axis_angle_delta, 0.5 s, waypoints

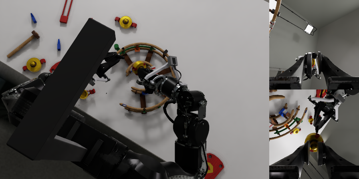R 271 7 242, 22 81 -54, -45 57 68, 16. L 284 124 173, 67 -63 40, 16 64 75, 12. Camera 38 -107 1193, 18 11 -98, 53 -85 0

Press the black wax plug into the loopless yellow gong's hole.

right position: -0.2 -0.1 -0.2; rotation: 0.15 0.96 -0.25 0.4; gripper: 0.0
left position: 0.4 -4.0 1.6; rotation: 0.38 -0.79 -0.49 18.4; gripper: 0.0
